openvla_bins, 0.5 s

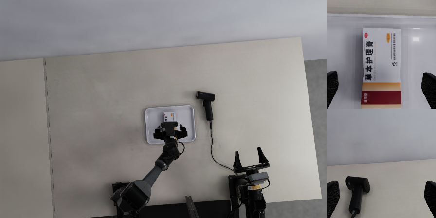R 383 196 1278, -16 -98 11, 98 -15 12, 100. L 33 93 1433, -1 -43 90, 100 -6 -2, 99. Camera 1519, 0 -5 -100

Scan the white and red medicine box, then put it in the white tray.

128 128 128 128 128 128 255 114 145 105 128 128 129 255
